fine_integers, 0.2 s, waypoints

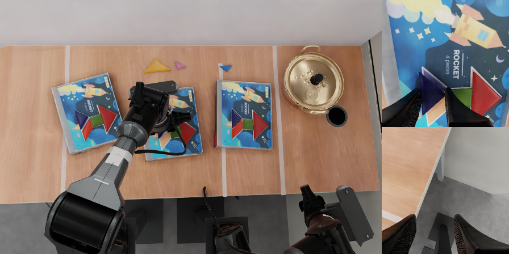R 80 -354 103, 13 -33 -93, -93 -37 0, 42. L 297 28 44, -3 -8 -100, 16 -98 7, 28. Camera 146 5 853, 19 -7 -98, 1 -100 7
8006,-35440,10276,24034,-16280,4418,4249,29699,2790,4364,30554,2499,-587,2778

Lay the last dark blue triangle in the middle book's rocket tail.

7997,-35421,10254,24038,-16283,4409,4326,29877,2748,4262,30522,2512,-540,2032
